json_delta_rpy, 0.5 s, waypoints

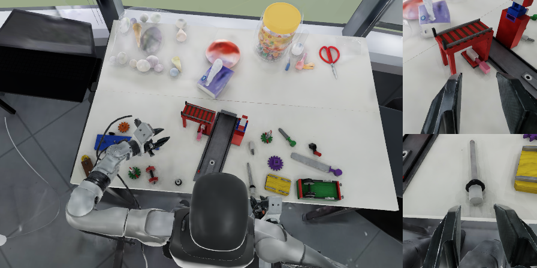R 138 -158 35, 79 27 -55, 14 -96 -26, 31. L 296 178 159, 62 -69 -38, -74 -67 1, 31. Camera -41 37 993, 39 2 -92, 9 -100 2

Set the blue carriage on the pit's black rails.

{"right": {"position": {"x": 25.6, "y": 9.2, "z": -19.4}, "rotation": {"roll": -0.6, "pitch": 0.4, "yaw": 0.8}}, "left": {"position": {"x": 0.1, "y": 0.1, "z": 0.2}, "rotation": {"roll": -0.1, "pitch": 0.0, "yaw": 0.1}, "grip": 0.37}}
